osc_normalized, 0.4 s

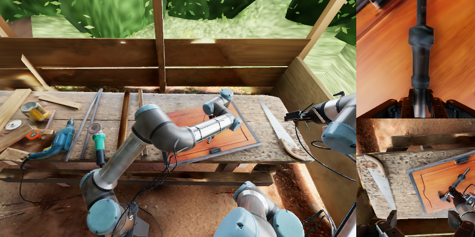R 378 -425 424, 48 0 -88, 1 100 0, 88. L 614 -184 40, 0 -1 -100, 41 91 -1, 25. Camera -61 77 939, 62 2 -78, 5 -100 2

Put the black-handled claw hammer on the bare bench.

[0.000, 0.000, 0.000, 0.000, 0.000, 0.000, -1.00, -0.006, 0.001, 0.298, 0.004, 0.004, 0.000, 1.00]
